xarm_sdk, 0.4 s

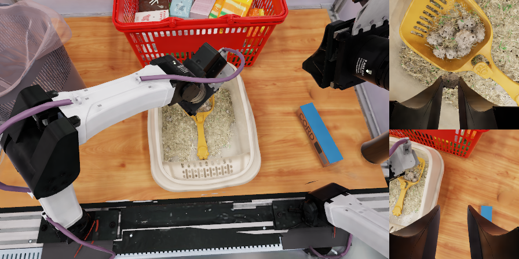R 241 -230 351, 81 26 -52, 31 -95 0, 31. L 308 1 91, 42 -18 -89, -73 -65 -21, 21. Camera -34 5 717, 38 -2 -92, -5 -100 0
right.set_servo_cartesian([240.6, -230.4, 350.8, 179.6, -58.7, 18.4])
right.set_gripper_position(319)
left.set_servo_cartesian([307.6, 0.9, 90.5, -166.6, -23.8, -54.1])
left.set_gripper_position(210)

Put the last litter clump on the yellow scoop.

right.set_servo_cartesian([240.6, -230.4, 351.0, 179.6, -58.7, 18.5])
right.set_gripper_position(316)
left.set_servo_cartesian([349.3, -25.8, 78.7, -156.6, -31.3, -58.9])
left.set_gripper_position(0)
